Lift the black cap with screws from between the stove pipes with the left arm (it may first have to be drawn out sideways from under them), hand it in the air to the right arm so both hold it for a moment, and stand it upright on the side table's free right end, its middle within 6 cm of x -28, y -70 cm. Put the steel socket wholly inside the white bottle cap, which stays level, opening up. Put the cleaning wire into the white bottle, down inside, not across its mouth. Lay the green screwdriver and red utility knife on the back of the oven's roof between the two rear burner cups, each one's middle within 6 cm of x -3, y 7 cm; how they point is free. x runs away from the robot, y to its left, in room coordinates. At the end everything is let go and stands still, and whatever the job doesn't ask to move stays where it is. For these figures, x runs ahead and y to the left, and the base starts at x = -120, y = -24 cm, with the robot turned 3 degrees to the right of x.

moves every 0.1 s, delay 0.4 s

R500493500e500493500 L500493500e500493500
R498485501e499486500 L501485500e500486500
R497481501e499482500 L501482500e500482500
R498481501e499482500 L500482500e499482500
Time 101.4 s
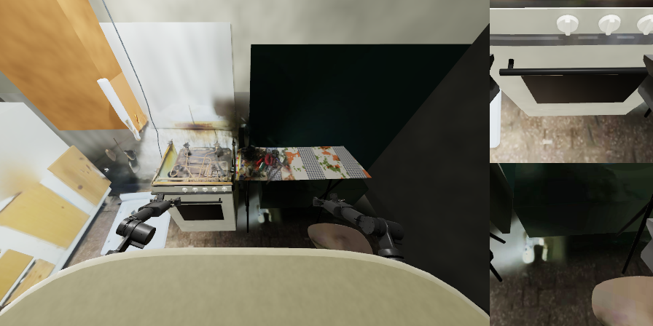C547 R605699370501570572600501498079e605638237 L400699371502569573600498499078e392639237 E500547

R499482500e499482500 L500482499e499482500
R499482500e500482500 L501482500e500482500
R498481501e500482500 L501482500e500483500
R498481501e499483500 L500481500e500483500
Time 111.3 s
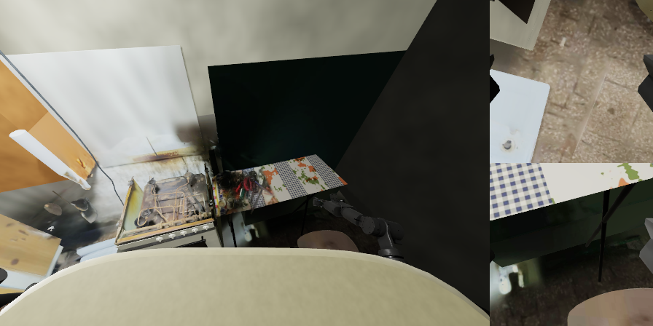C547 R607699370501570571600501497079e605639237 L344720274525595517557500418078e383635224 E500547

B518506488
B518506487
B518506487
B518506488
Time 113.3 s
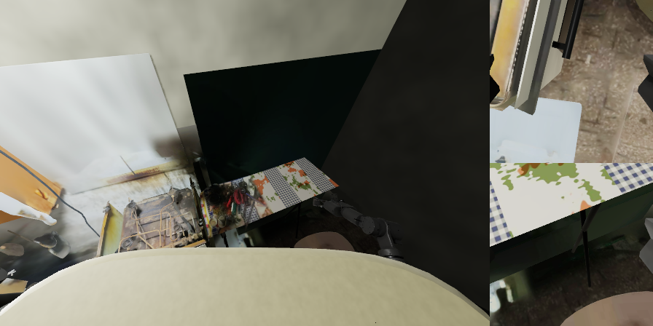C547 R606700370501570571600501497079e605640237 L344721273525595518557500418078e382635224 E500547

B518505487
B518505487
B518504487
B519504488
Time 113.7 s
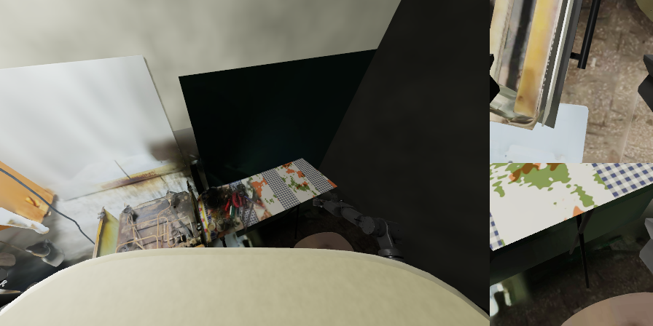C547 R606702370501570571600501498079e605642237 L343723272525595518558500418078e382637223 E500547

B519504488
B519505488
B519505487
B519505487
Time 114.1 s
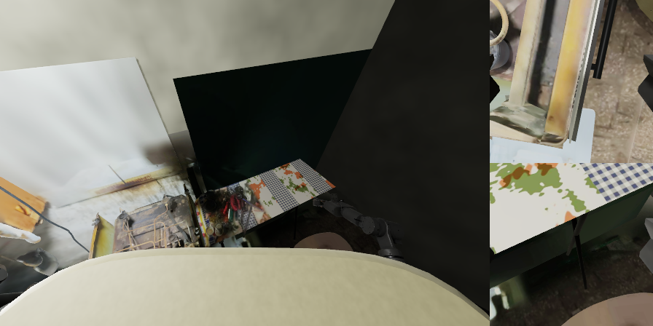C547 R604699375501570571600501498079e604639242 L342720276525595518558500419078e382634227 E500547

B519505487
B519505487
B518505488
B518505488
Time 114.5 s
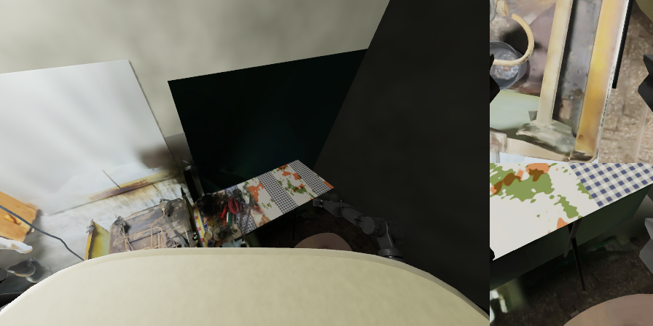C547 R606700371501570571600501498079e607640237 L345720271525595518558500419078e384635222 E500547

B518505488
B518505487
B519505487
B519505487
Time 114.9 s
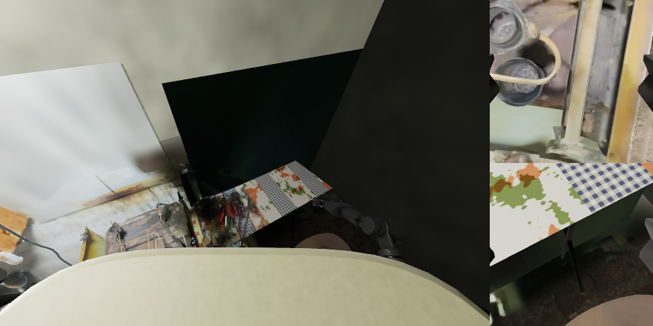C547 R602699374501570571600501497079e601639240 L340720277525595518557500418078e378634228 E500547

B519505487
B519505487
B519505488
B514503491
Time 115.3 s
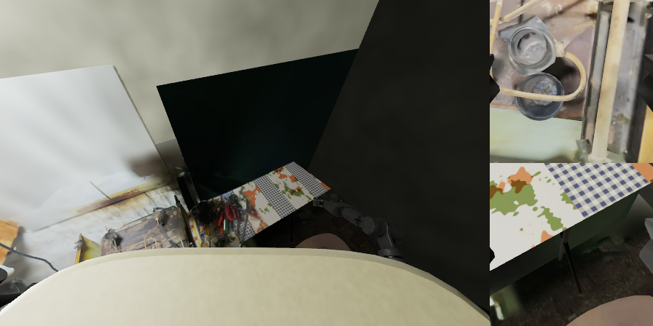C547 R608700371500570571600501499079e609640238 L347720271525595518559500419078e386635222 E500547

B509502495
hold
hold
hold
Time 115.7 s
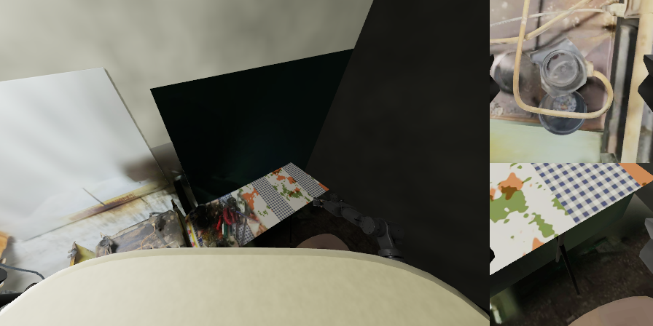C547 R607698372500570571600501499079e608638239 L346719271525595518559500419078e386634222 E500547

hold
L496500498501499499495
L491500495501498499495
L480501490500495500481
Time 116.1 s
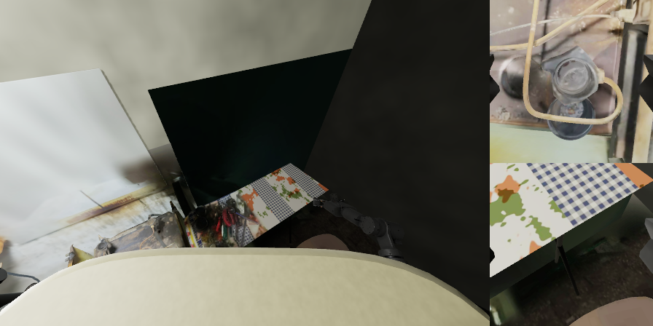C547 R604697370500570571600501499079e605637237 L343718270525595518559500419078e382633221 E500547

L471503486501492499485
L462504481502490498469
L457505478501489498481
L460513482501489499472
L467520487501491499487
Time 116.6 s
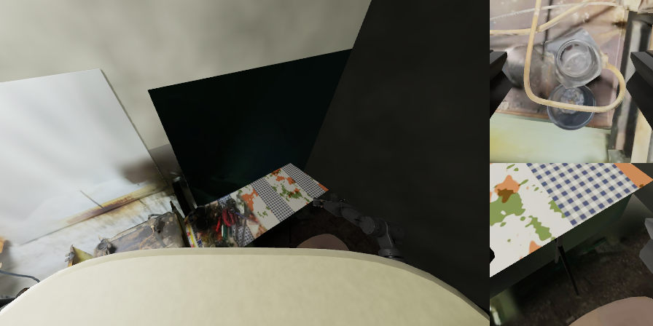C547 R604697370500570571600501499079e605637237 L335719266526594521564500423055e376631220 E500547

L483524498501495500489
L498527505500497500500
L505527508
L507526508
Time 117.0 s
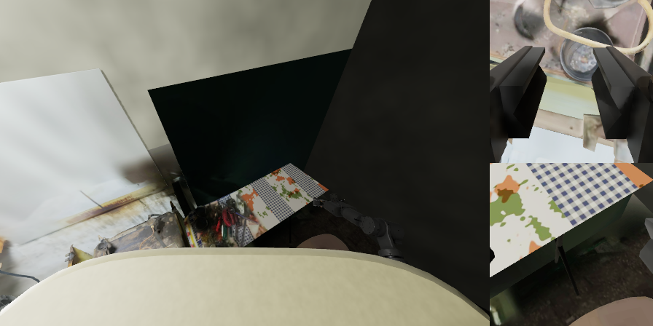C547 R604697370500570571600501499079e605637237 L320725257524593526575499434017e366627221 E500547

L505519506
L503511505
L501505502
hold
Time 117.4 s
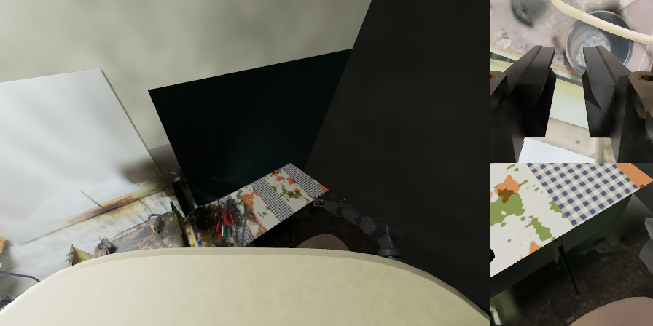C547 R604697370500570571600501499079e605637237 L320737260523593527577499436017e362626226 E500547

hold
hold
hold
L501504502
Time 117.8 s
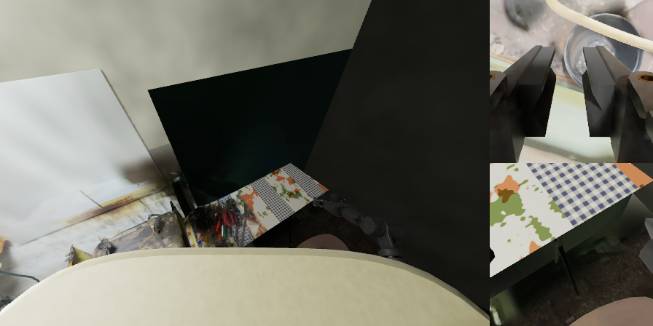C547 R604697370500570571600501499079e605637237 L321740261523593527577499436017e361625228 E500547

L502509503
L503513504
L503516506
L501515505
L500514503
L498512502
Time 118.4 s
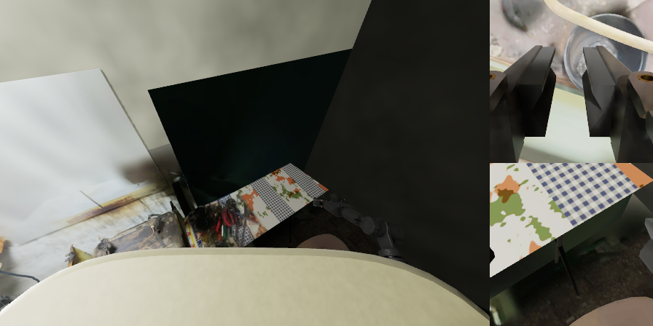C547 R604697370500570571600501499079e605637237 L322744262523593527577499436017e359624231 E500547

L499510501e484495514
L498504503501500500483
R500502500 L500503500500500500483
L500500500500500500494
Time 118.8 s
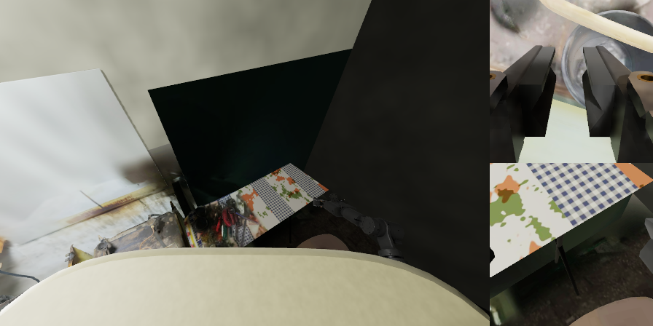C547 R604697370500570571600501499079e605638237 L322751263523593527577499436017e353621238 E500547

hold
hold
hold
hold
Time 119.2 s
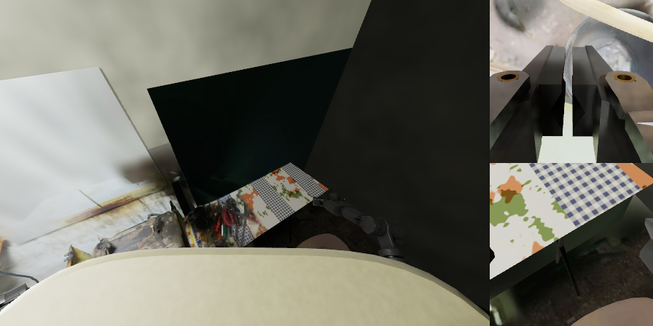C547 R603700367500570572600501498079e604642234 L320755263523593528576500435004e349623239 E500547

Le497499502
Le496499502
hold
hold
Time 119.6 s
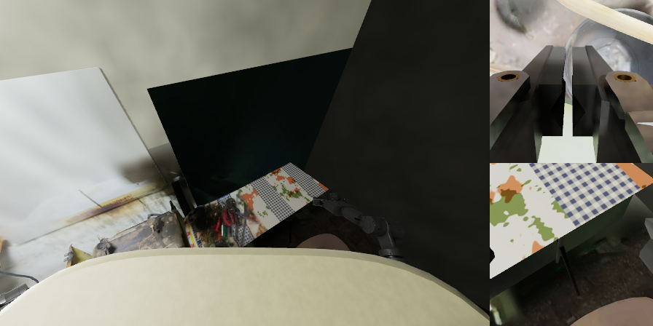C547 R603700367500570571600501498079e604642234 L320755263523593528576500435004e349624239 E500547

hold
hold
L498499503501500502497
L495496506502500504497
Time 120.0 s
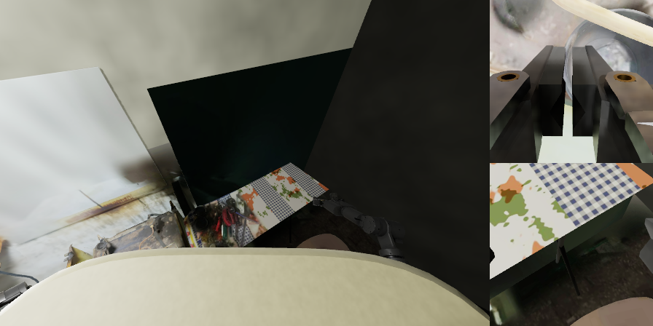C547 R603700367500570571600501498079e604642234 L321755263524593528576500435004e350624239 E500547

L495495506502500506497e532521482
L495494508503500507497
L492493508503500508497
L491493507502500508497
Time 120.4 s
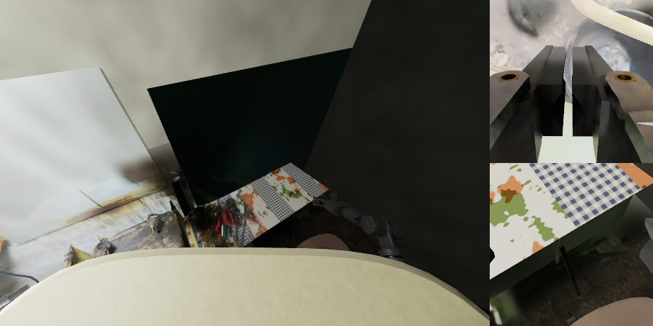C547 R603700367500570571600501498079e604642234 L319754265521593529576504435004e355628236 E500547

L487491506501500508497
L485491504501500508497
L484490504501500508497
L483489504501499508497
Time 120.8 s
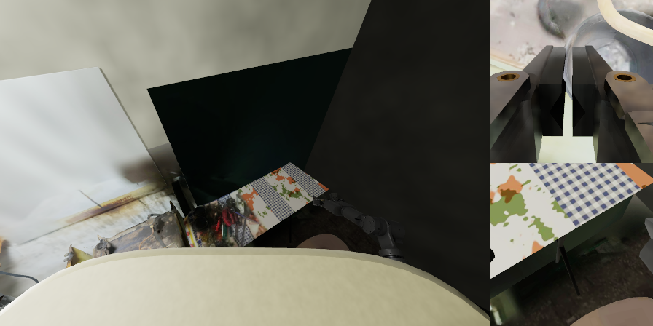C547 R603700367500570571600501498079e604642234 L315750269509594534575516435004e367634230 E500547

L491484502504500505497
L499479499507501501497
L503477497508501499497
L506476496509502497497
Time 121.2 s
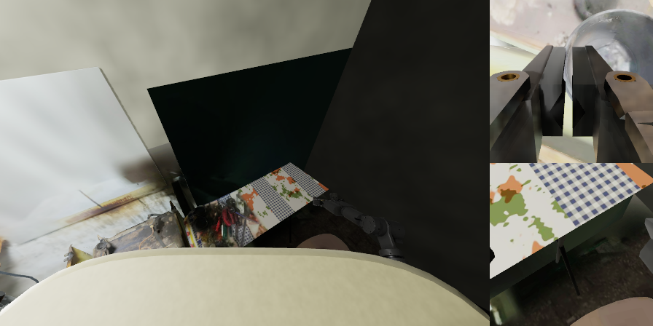C547 R603700367500570571600501498079e604642234 L308745272498594535573526436004e373636228 E500547

L508474496509502497497
L507473495509501497497
R495500498500499500500 L506468494508502496497
R491499496501497500500 L506465492507502495497
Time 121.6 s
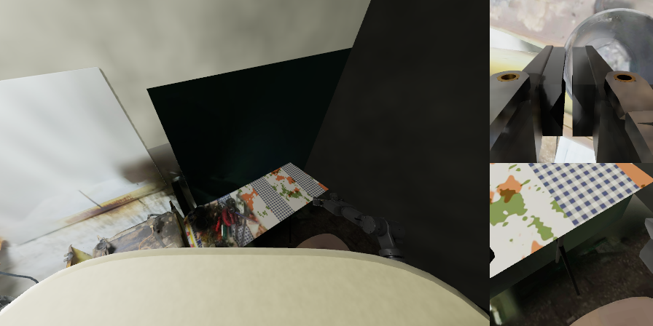C547 R603700367500570571600501498079e604642234 L310735271500589546572532438004e376636222 E500547

R480497490501494501500 L517467500503503494497
R470496484501492502500 L529470508499505494497
R460495480503490502500 L540483520495507496497
R452494475503488502500 L549496528491507496497
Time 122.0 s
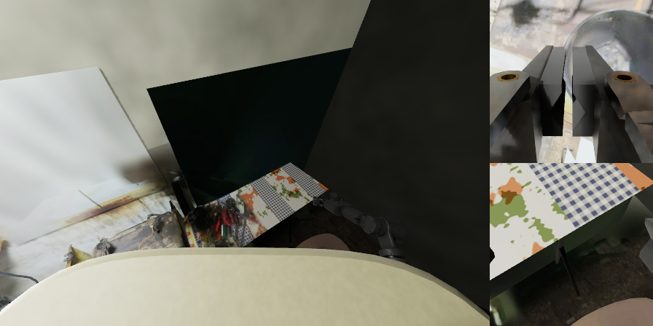C547 R602700366499570572600501500079e604642232 L313721269506582557572535441004e377635216 E500547

R449493473503487502500 L552498532490507496497
R449493474503486502500 L551498531490508497497
R448493473503486502500 L551498531490508497497
R447493473503486503500 L552498531490508496497
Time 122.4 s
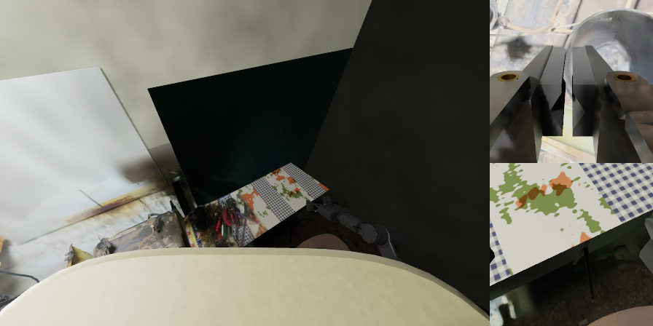C547 R585697358487567573599504515079e607641225 L329712276517585550569526432004e381637218 E500547

R447493473502486503500 L552497531491508496497
R448493474503486502500 L552496531491508497497
R447494476504486502500 L552494529492508497497
R447494476503486503500 L552492527493508498497
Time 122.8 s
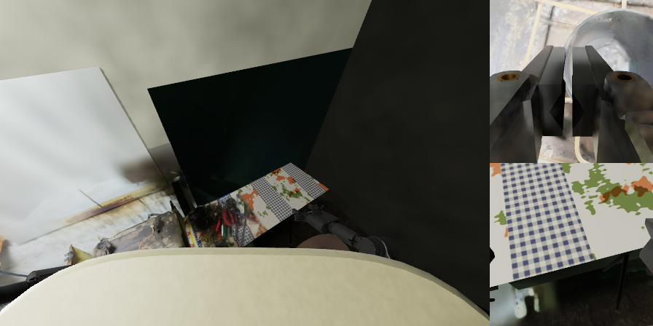C547 R562693347469562572593506536079e611639218 L352711290528590534561510422004e389640228 E500547

R446494476503485503500 L554490525495508498497
R446495479504485502500 L554490522496507498497
R446496480503485503500 L554488520497508499497e530497523
R444496479503484503500 L556486519498508499497e529496520
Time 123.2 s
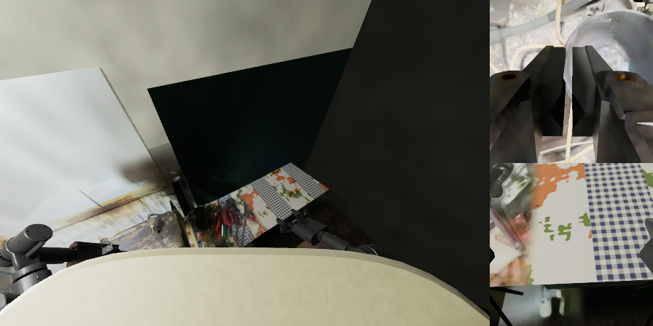C547 R538690336452558566583507555079e614638217 L375708302535592518552497414004e397641240 E500547

R444495481504484503500 L556485518498507500497
R444497482504484503500 L556484516499508500497
R444497483504484503500 L555484515500508500497
R444498483503484503500 L555484515500508500497e514498506
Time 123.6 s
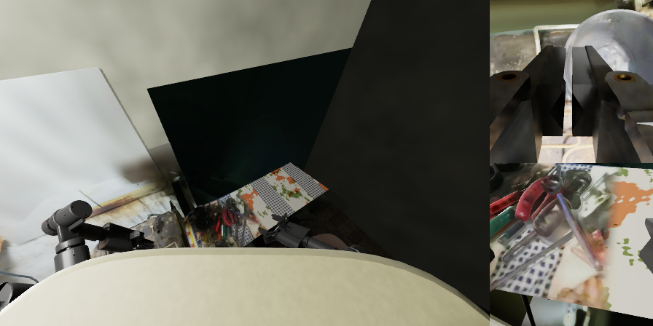C547 R514689327435553555567506574079e615638225 L400703310538592509542492409004e408640249 E500547

R445497484503484503500 L556483515500507500497e509498506
R445497485504484503500 L554484514501508500497
R454498488502487503500 L546487512500507500497
R462497489501490503500 L538489510500505501497e502497511
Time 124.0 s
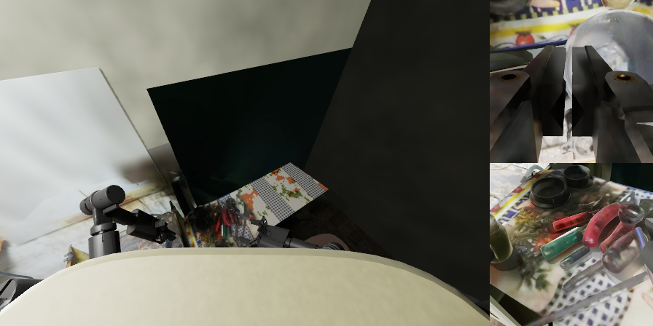C547 R490688319421547540547503588079e612639239 L425695317539592504531491405004e419637254 E500547

R473497492501493502500 L525492507500504500497e491502507
R484499495500496501500 L513496504
R492499498 L505499501
R498500500 Le495502500
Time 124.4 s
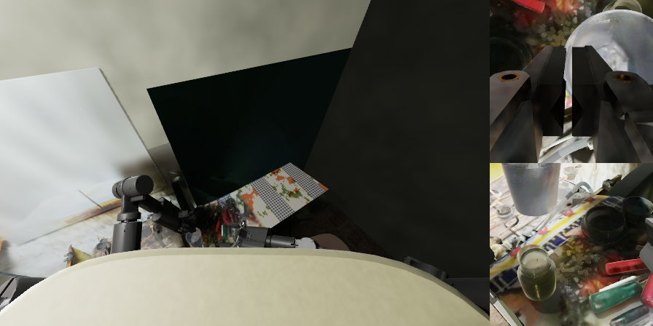C547 R469687313413542524526500596079e603638251 L447688322540592500521491403004e424635258 E500547

Le494503500
hold
hold
hold
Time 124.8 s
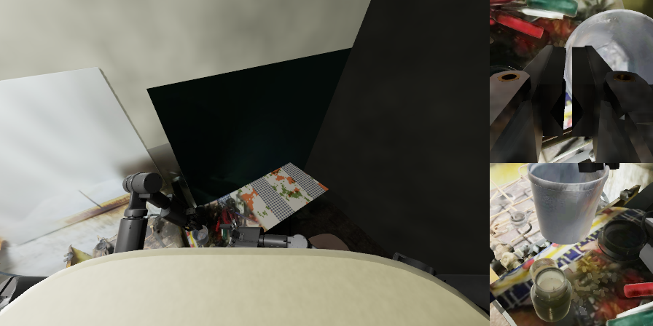C547 R466687312412542521524500597079e599638252 L449687322540592499520491402004e422635260 E500547

R496502500
R492504501
R483507504498500500500
R477510505
R473510506497500500500
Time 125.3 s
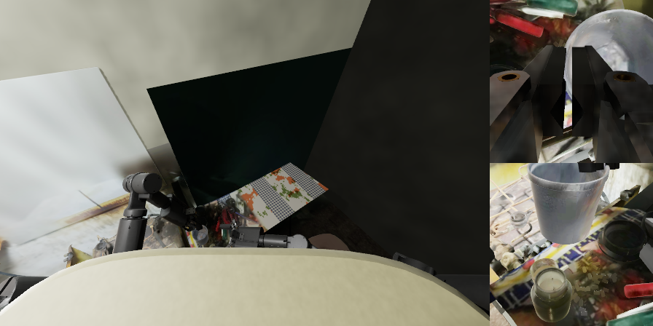C547 R465688312412542521523500597079e597638252 L449687323540592499519491402004e421636260 E500547

R471511505496500500500
R471509506497500500500
R473510506
R480507503498500500500
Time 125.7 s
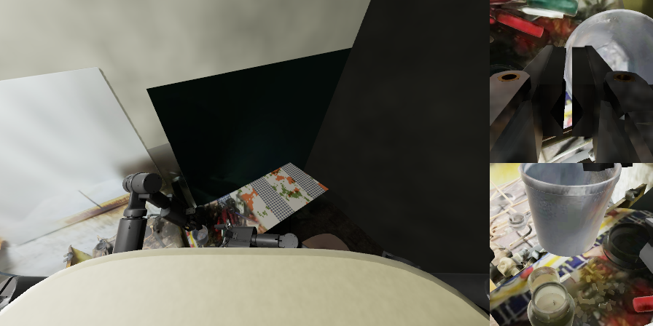C547 R457692314412543520523503597079e587637254 L449687323540592499519491402004e421636260 E500547

R487504501
R494502501499500500495
R499500500499500500495
R500500500500500500495
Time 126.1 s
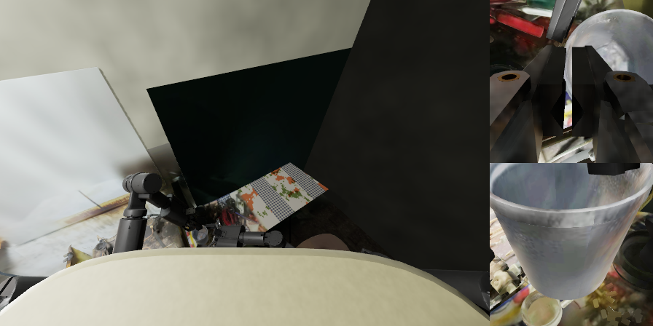C547 R446696315412544518523506597079e574635257 L449687323540592499519491402004e421636260 E500547

R500501500500500500490
R500501500500500500490
R500501501500500500490
R500500500500500500490
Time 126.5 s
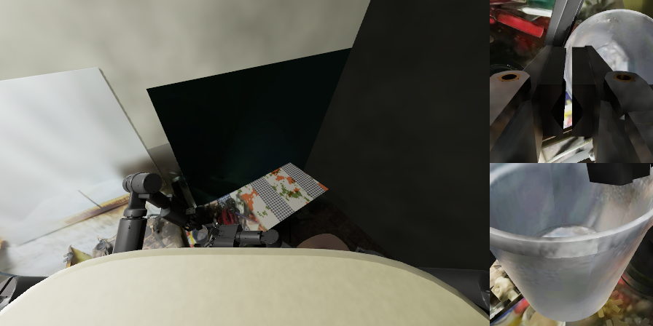C547 R445696317412544518523507597073e571633258 L449687323540592499519491402004e421636260 E500547

R500501500500500500490
R500501500500500500490
R500500500500500500495
R500501500500500500495
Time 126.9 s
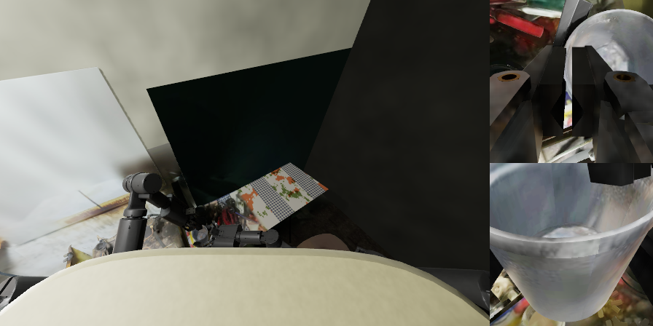C547 R445696316412544518523507597060e571633258 L449687323540592499519491402004e421636260 E500547

R500501500500500500495
R500501500500500500505
hold
hold
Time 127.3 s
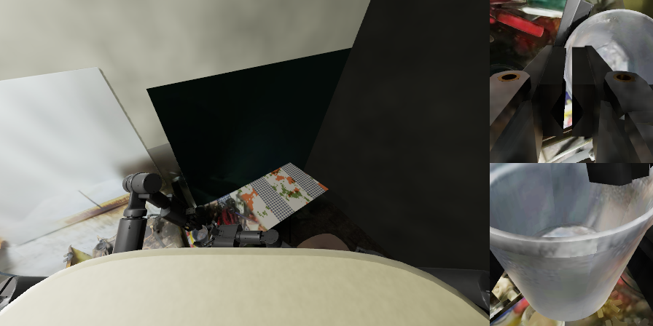C547 R445696317412544518523507597059e571633258 L449687323540592499519491402004e421636260 E500547

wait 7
L500501500500500500517
L500501500500500500517
L500501501500500500515
L500501500500500500505
L500500500
hold
hold
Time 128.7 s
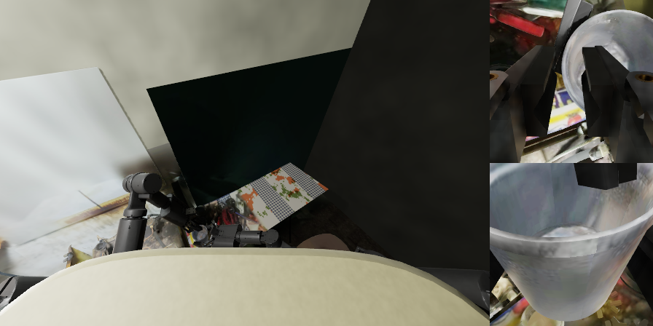C547 R445696317412544518523506597059e571633258 L449687323539592499519491402018e421635260 E500547

L498495500
L496490500
L488481501500498501500e483502509
L480473502499496501500e476501514
R507499506500501500500 L465483505497485502500
R513497511500502500500 L453494508495474503500
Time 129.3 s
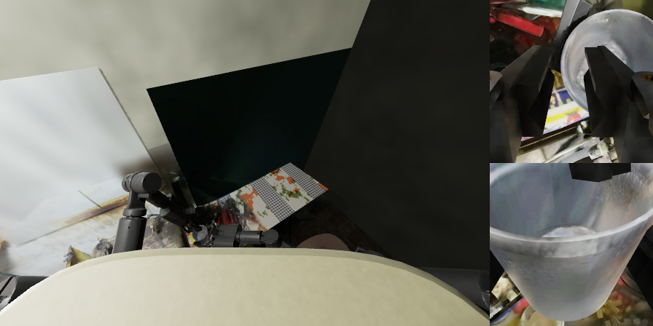C547 R445696317412544518523506597059e571633258 L448685323539592499519491402019e420635261 E500547

R519496515501503500500 L447501509494471504500e481501504
R522496518501503500500 L447503510493471504500e479501505
R532494526501505499500 L444505510493471504500
R539492533501506499500 L444505510494470504505
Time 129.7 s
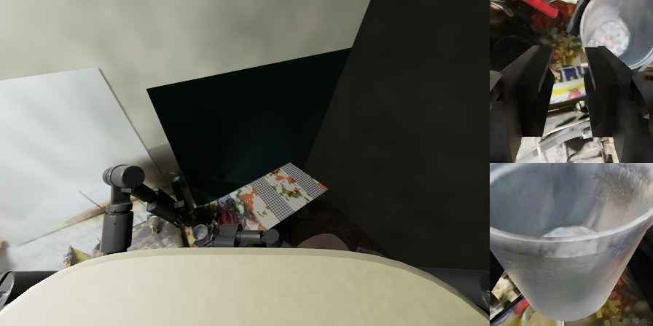C547 R447695318412544519524508597059e574634258 L434678325537593503542487410019e413635265 E500547

R543492537502506499500 L442505509494470504511
R545492537502507500500 L440506509494471504510
R545490538502507500500 L439507509494472504517
R545491537501506500500e530498510 L440507507494473503513
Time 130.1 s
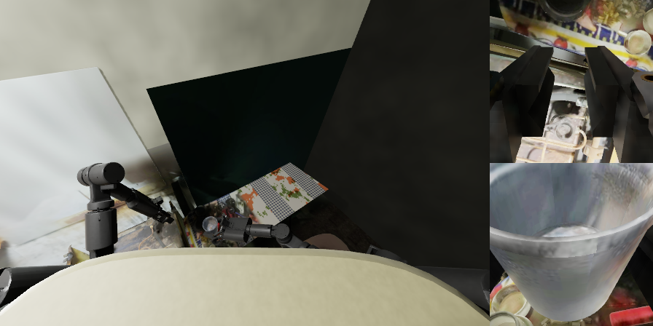C547 R460692329414544526531506595059e583636259 L410680329528596508578482440020e406634268 E500547

R545491536502506499500e528497510 L439507507494474503522
R545490537501507499500 L439507507495475504516
R545491538501507500500 L439507508495475504523
R544491537501507500500 L440509506495475503515
